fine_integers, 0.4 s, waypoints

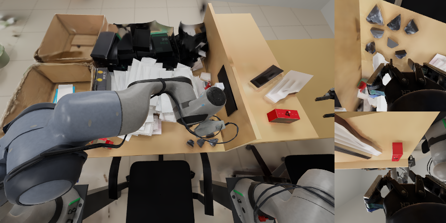R 316 -624 349, 5 87 -50, -100 7 3, 66. L 371 -197 79, 11 1 -99, -29 96 -2, 58. Camera 124 -26 793, 40 -4 -92, -4 -100 3
31631,-62368,34908,-15074,16446,9032,6607,37147,-19731,7939,-4516,30015,-88,5794

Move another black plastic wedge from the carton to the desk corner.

31634,-62360,34891,-15075,16450,9029,6632,36769,-18858,13838,-4247,30076,325,5813
